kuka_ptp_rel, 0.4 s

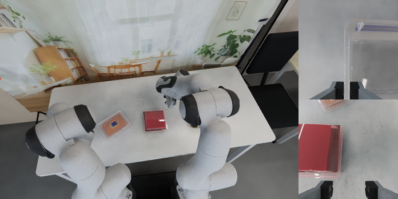R joints -3 22 8 -126 30 145 -66, 551 -143 126, 0 34 -94, 100 1 0, 41. L joints 26 16 -1 -156 -46 178 11, 327 446 62, 13 4 -99, 95 27 13, 7. Camera -131 20 1182, 55 -4 -83, -10 -99 -2

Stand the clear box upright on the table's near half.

R: GRIP(41.5)
L: PTP_REL {A1 -0.50, A2 0.13, A3 0.40, A4 -0.02, A5 0.18, A6 0.12, A7 -0.37}
L: GRIP(46.3)
